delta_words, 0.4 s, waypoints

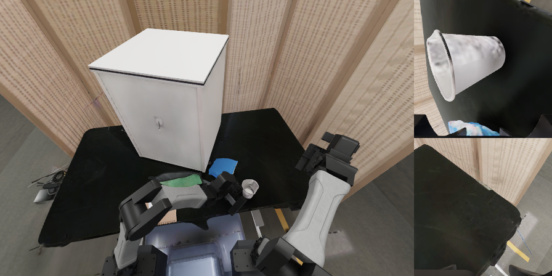R 389 563 312, 44 72 54, 78 0 -63, 74. L 106 763 395, 61 64 47, -52 77 -37, 46. Camera 817, -1 75 66, 100 1 0

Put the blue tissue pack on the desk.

L left 28 up 98 near 39 tipaway 1 ccw 1 tipright 3 open 23
